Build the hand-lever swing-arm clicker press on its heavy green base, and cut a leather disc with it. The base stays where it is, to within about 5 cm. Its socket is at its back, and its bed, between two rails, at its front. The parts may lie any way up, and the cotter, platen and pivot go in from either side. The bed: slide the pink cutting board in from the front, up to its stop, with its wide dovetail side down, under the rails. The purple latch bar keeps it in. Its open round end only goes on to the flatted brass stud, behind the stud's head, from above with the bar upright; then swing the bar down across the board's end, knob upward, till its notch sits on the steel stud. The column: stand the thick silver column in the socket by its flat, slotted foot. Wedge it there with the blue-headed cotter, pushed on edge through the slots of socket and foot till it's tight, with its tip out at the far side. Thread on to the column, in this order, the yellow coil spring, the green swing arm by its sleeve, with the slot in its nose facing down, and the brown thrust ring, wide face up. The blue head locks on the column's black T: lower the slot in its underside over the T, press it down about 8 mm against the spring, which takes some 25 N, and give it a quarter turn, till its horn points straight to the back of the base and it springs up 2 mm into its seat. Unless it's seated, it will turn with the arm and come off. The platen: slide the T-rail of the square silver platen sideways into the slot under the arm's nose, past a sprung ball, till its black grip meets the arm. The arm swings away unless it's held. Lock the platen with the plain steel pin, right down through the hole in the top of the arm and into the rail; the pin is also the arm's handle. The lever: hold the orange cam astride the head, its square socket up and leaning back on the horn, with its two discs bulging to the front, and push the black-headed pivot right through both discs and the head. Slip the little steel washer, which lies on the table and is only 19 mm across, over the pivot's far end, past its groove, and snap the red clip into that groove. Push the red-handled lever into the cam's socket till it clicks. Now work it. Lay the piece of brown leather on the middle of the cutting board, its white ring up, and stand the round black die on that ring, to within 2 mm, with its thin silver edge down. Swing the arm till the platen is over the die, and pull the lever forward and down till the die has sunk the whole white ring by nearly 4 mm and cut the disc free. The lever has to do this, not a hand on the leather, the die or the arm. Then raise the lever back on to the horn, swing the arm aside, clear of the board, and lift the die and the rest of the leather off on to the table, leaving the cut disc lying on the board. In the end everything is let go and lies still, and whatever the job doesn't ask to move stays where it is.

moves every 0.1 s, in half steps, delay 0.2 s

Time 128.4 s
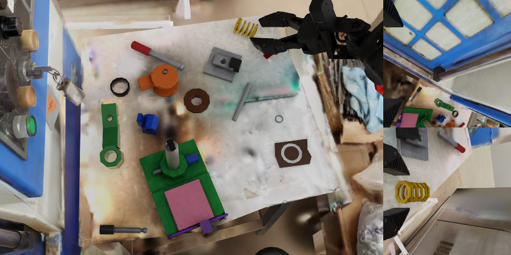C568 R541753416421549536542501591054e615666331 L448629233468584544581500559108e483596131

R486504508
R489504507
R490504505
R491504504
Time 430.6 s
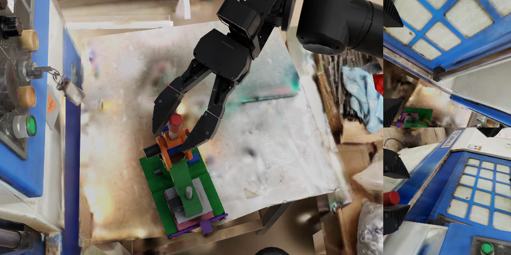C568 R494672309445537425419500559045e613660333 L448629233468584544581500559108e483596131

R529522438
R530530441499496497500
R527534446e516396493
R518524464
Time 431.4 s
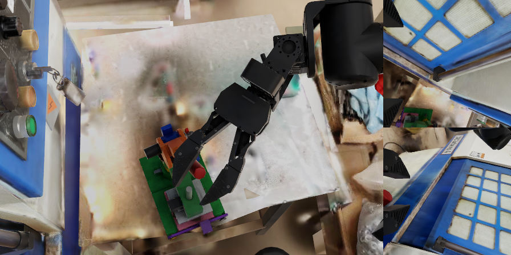C568 R501679291446537424419500558045e622637330 L448629233468584544581500559108e483596131

R509518482
R512520481
R510514485
R508514486
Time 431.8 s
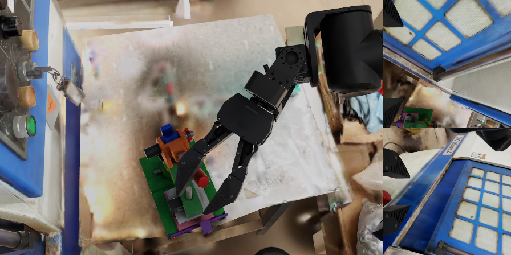C568 R502681289445537425419500559045e622634330 L448629233468584544581500559108e483596131

R508516486
R511516486
R512518484
R512518484
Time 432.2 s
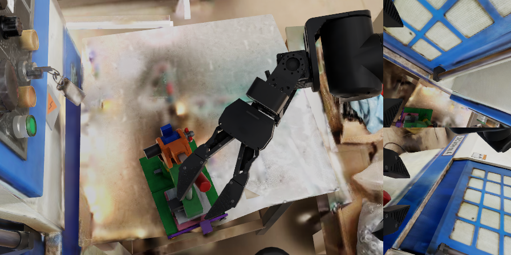C568 R502683288445536425419500559046e622634329 L448629233468584544581500559108e483596131

R510514488
R508510491
R507508493
R506506494
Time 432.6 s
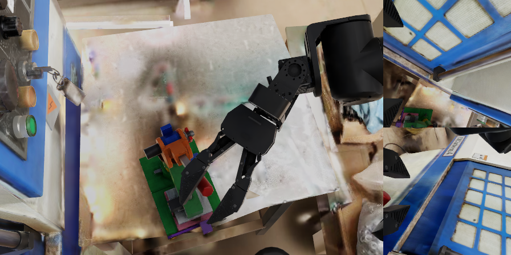C568 R503684287446537425419500559046e622633329 L448629233468584544581500559108e483596131

R503504495
R503504495
R503504495
R503504495
R503504495
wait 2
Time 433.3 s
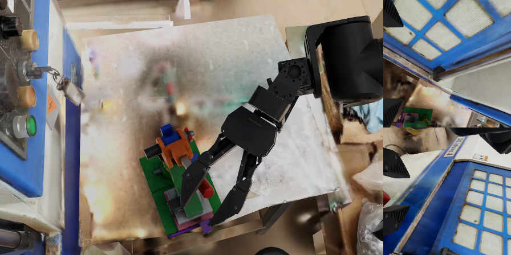C568 R503685286446537424419501558046e622634329 L448629233468584544581500559108e483596131

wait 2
R503508495
R505516489
R504514490
R504514493
R504514493499502497500
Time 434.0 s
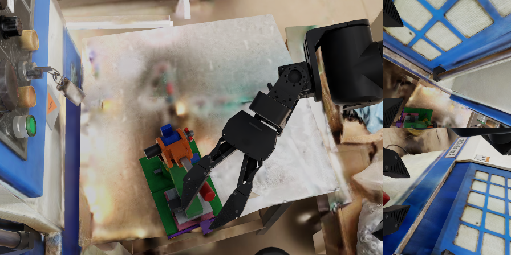C568 R504687285447537424418500558046e622634329 L448629233468584544581500559108e483596131

R504516493
R503512495
R502512497
R503514495
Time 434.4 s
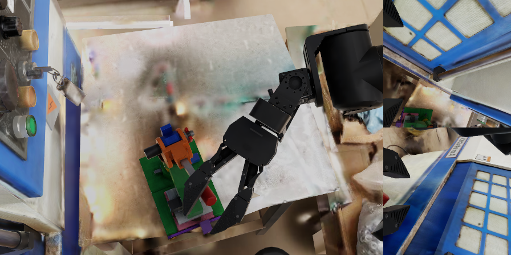C568 R504689283446538425419500558046e622634329 L448629233468584544581500559108e483596131

R503516495
R502514497
R503508499
R502506501
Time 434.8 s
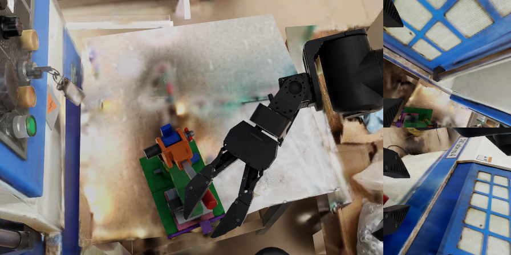C568 R505691282446538424419501558046e622636330 L448629233468584544581500559108e483596131

R501504503
R501504503
R501504503
R501504503
R501504503
R501504503
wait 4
R500508500
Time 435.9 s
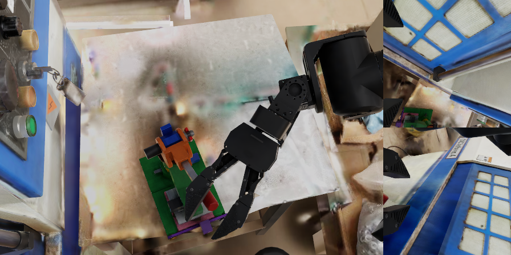C568 R505691282447538424419501558046e622636330 L448629233468584544581500559108e483596131

R499514497
R499514497500502500500
R501516498
R502516497
R502516497
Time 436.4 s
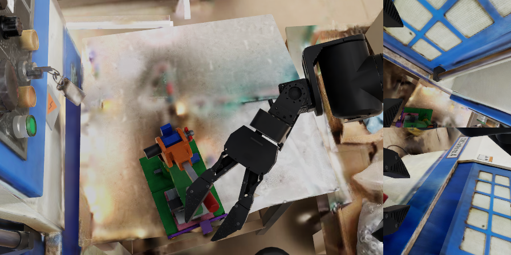C568 R505693281446537425419500558046e622638330 L448629233468584544581500559108e483596131

R504514498
R504510498
R503508499
R503506499
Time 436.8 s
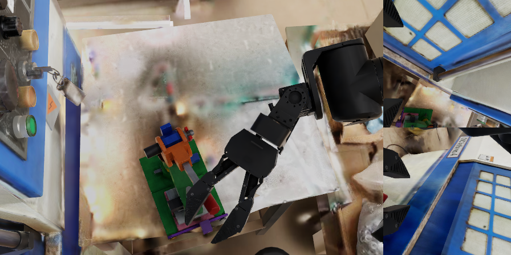C568 R505695281446537425419500559046e622639330 L448629233468584544581500559108e483596131

R502504501
R502504501
R500504500
R500504500
R502504501e500492500
R502504501e500490500
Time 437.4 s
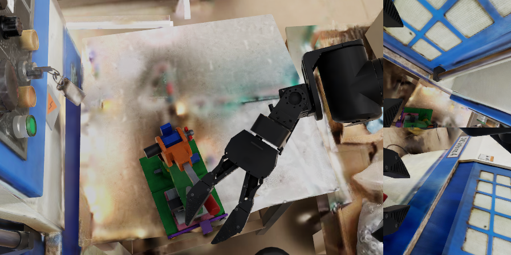C568 R505695281446537425419501559046e622640330 L448629233468584544581500559108e483596131

hold
hold
hold
hold
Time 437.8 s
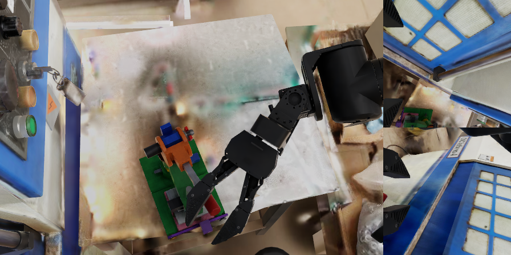C568 R505696281446537425419501559046e622639330 L448629233468584544581500559108e483596131

R500506500502502501500e500492500
R501510498e500496500
R504510498
R501508498
R501506498
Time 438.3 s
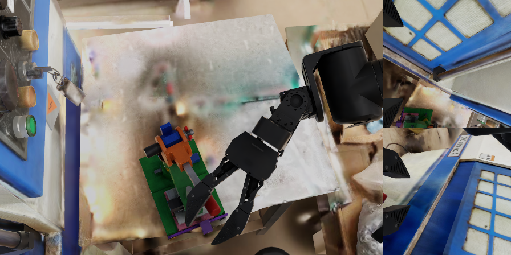C568 R505697281445537425420500559046e622639330 L448629233468584544581500559108e483596131

R503504499
R503504499
R503504499
hold
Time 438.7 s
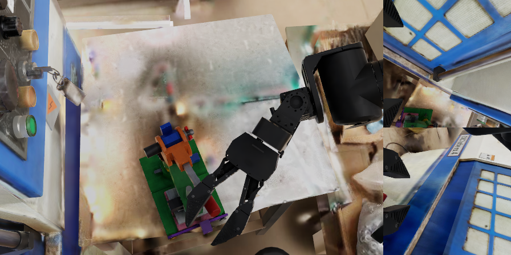C568 R505697281445537425420500560046e622639330 L448629233468584544581500559108e483596131

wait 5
R501508498
R502514497
R502514497
R504510498
R503506499
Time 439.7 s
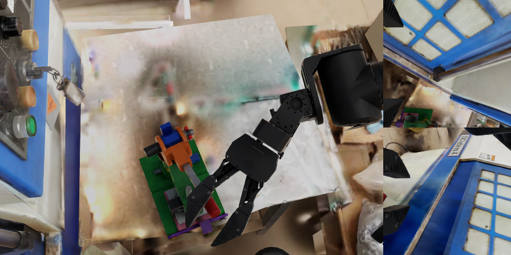C568 R505698280444537425420499560046e622640330 L448629233468584544581500559108e483596131

R503506499
R503504499
R503504499
R503504499
R503504499
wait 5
R501508498
R502514497
R505516496
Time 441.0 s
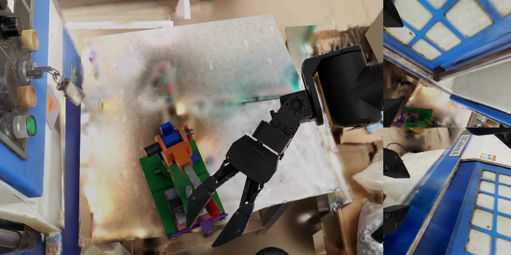C568 R505699280445537425420499560046e622641330 L448629233468584544581500559108e483596131

R504514498
R504512498
R506510499
R506508499
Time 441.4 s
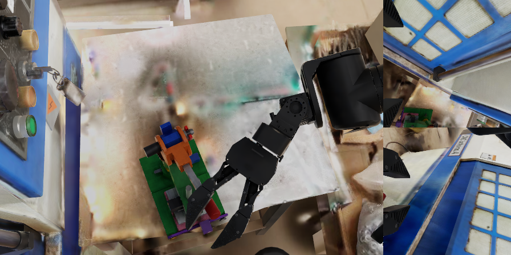C568 R505700280444537426420499560046e622643330 L448629233468584544581500559108e483596131

R506506499
R504506498
R503506499
R503506499
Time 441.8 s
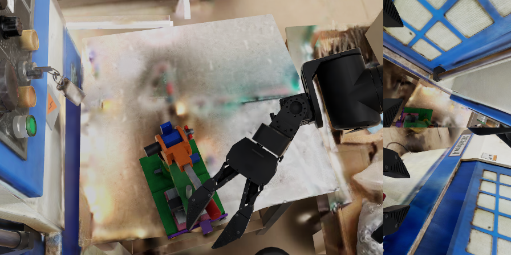C568 R505700280444537426420499560046e622643330 L448629233468584544581500559108e483596131

R503506499
R504506498
R503504499
R503504499
R503504499
R503504499
R503504499
R503504499
R502508497
R503512495
R501514494
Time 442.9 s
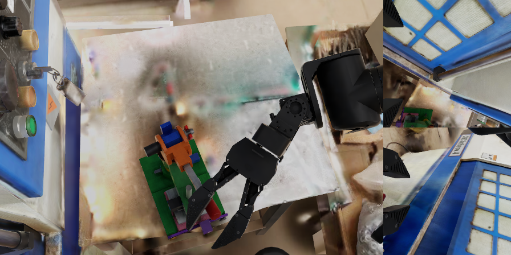C568 R505700280444537426420499560046e622644330 L448629233468584544581500559108e483596131

R501516494
R503512495
R504506498
R504504498
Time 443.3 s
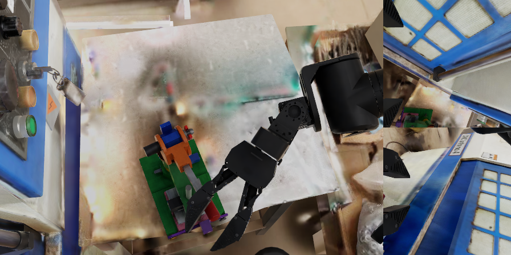C568 R505702279444537426420500560046e623646329 L448629233468584544581500559108e483596131

R504504498
R504504498
R504504498
R504504498
R504504498
R504504498
R504504498
R504504498
R504502498
R503502499
R503502499
R502502497
hold
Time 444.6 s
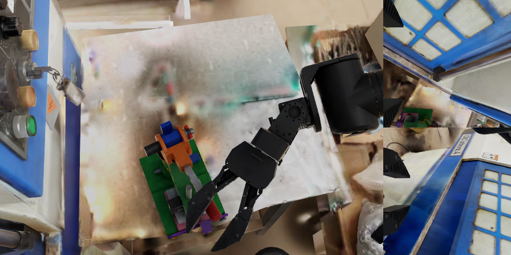C568 R505702279444537426420500560046e623646329 L448629233468584544581500559108e483596131

hold
R502508497
R502512497
R504512498
R507516497
R507520497
R507518497
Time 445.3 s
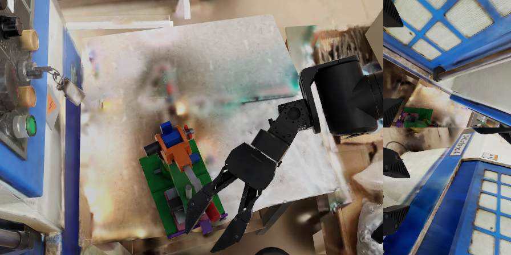C568 R505703278444536426420499560046e623648329 L448629233468584544581500559108e483596131

R507516497
R507514500500500493500
R507514500500500493500
R507512500
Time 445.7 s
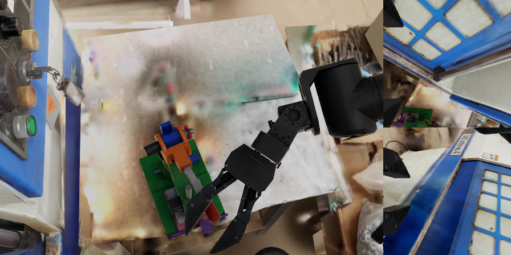C568 R505704278444536426420499560046e623649329 L448629233468584544581500559108e483596131

R506512499
R506510499
R506510499
R506510499
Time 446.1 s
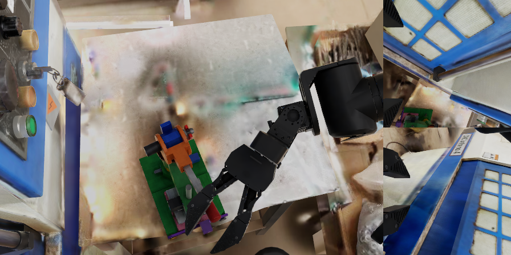C568 R505704278444537426420500560046e623649329 L448629233468584544581500559108e483596131

R506510499
R506510499
R506508499
R506508499
R506508499
R506508499
R506508499
R506508499
R506508499
R504508498
R503508499
R503506499
R504506500
R504506500
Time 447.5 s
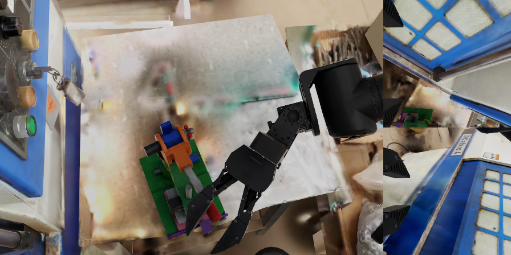C568 R505705278444537426420500560046e623649329 L448629233468584544581500559108e483596131

R504504500
R503504499
R503504499
R503504499
R503504499
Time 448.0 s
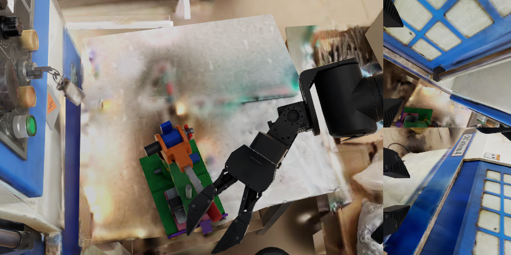C568 R505705278445538426420501560046e623649329 L448629233468584544581500559108e483596131

R503504499
R503504499
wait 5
R503508499
R503514499
R503514499
R506518499
R507522500
R509522501
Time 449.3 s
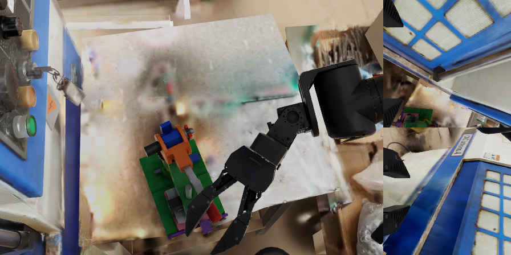C568 R505705278444537426420499560046e623651328 L448629233468584544581500559108e483596131

R509520501
R508520503
R508520503
R508518503
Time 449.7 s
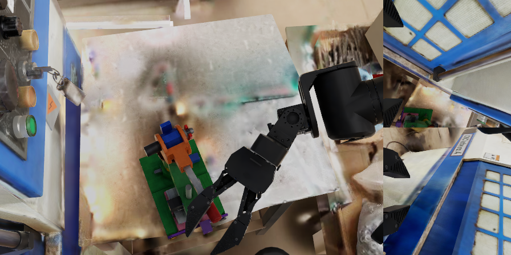C568 R505706278444536425420499560046e624652328 L448629233468584544581500559108e483596131

R508518503
R508518503
R508518503
R508518503
R508518503
R508518503
R508518503
R508518503
R508516503
R506516501
R506516501
R506516501
R506516501
R506514501
R506514501
R506514501
R506514501
R506512501
R506512501
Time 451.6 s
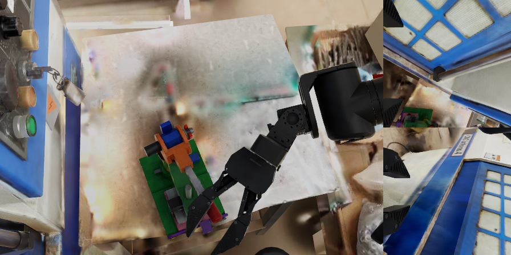C568 R505707278444537425420500560046e624652328 L448629233468584544581500559108e483596131

R506512501
R504512500
R504512500
R504512500
R506512501
R506512501
R506512501
R504512500
R504516500
R506522501
R506520501
R508518503
R508518503
R508518503
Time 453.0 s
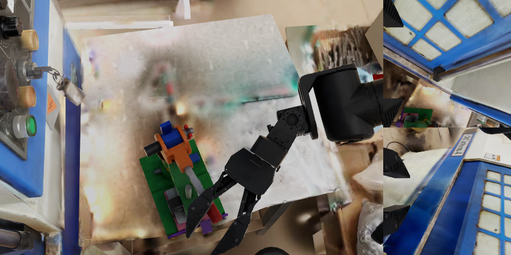C568 R505707278444536425420499560046e624653328 L448629233468584544581500559108e483596131

R508518503
R508518503
R508518503
R506518501
R506518501
R508516503
R508516503
R508516503
R506516501
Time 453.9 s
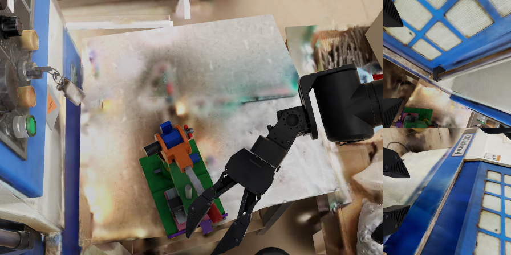C568 R505707278444536425420499559046e624653328 L448629233468584544581500559108e483596131

R506516501
R506516501
R506516501
R506516501
R503504502503500502509
R499492502506500509509
R499496506513500520506
R498500511519500531500
R501500510518500532500
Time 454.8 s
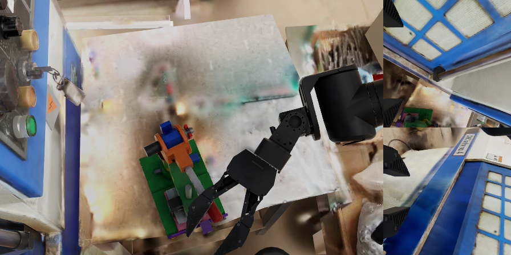C568 R505708278442537428420489559053e624652328 L448629233468584544581500559108e483596131

R500500512518500532500
R499498513519500533500
R498498515519502533500
R498498515519502533500
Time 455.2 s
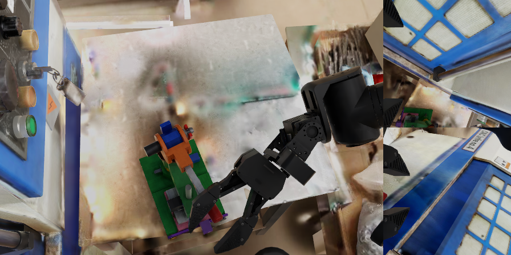C568 R506709280434532432425462555053e624653327 L448629233468584544581500559108e483596131

R497496512519500533500
R496496514519500533500
R495494516519500533500
R496492518522500533500
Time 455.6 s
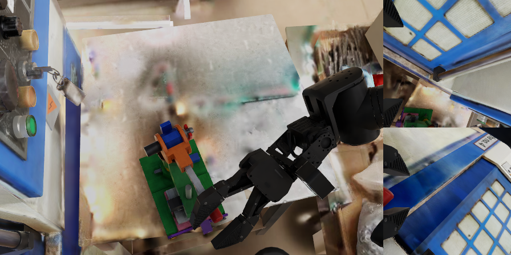C568 R506709282427525436438438548054e625658326 L448629233468584544581500559108e483596131

R494490520522502533500
R493488522521502534500
R493486519520500536500e506548475
R493486519522500537493e505552473
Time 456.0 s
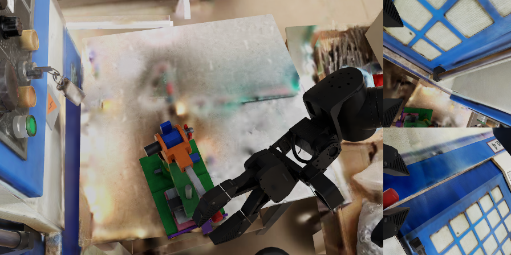C568 R506710284422517440454419536054e626664323 L448629233468584544581500559108e483596131

R493482519522502537493
R494482520521502534488
R496482518521502534491
R497482520520502536485
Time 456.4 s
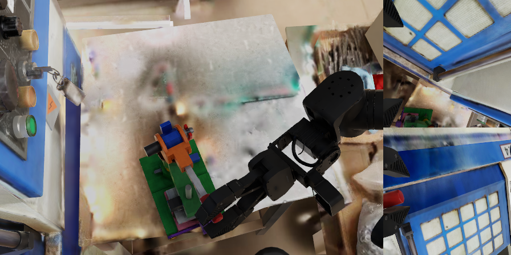C568 R506710286419507441476406522047e627673318 L448629233468584544581500559108e483596131

R498482518520500536489
R496484514513500520492
R495488511506502506500
R496490510e500508493
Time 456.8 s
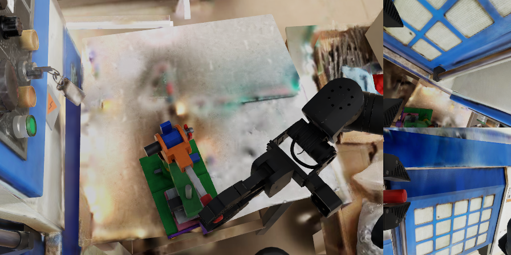C568 R507708288419497441495401511033e626680314 L448629233468584544581500559108e483596131

R499490506e499508494
R499490506
R499490506
R497490505
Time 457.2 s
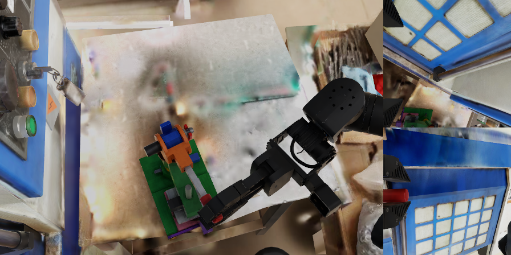C568 R506708288419498442496401510032e626682313 L448629233468584544581500559108e483596131

R497490505
R498490503
R498492503
R498492503
R498492503
R498492503
R498492503
R498492503
R499494502
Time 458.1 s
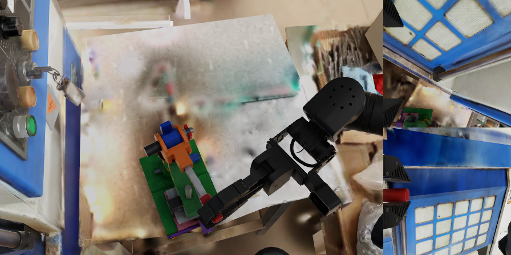C568 R506708289419498442496401510032e626682313 L448629233468584544581500559108e483596131

hold
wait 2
R500494500497500501495
R499488502494500499495
R498486503490500496500
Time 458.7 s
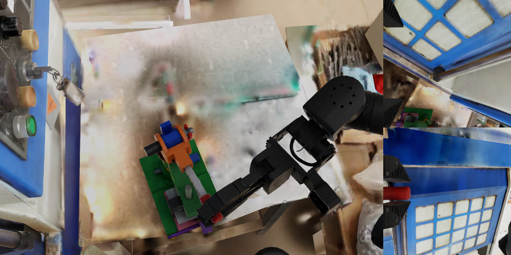C568 R506707289419497442497401510031e626681313 L448629233468584544581500559108e483596131

R499486502490500494500
R498484499485502493500
R496476500483502494500
R491458504475502491500
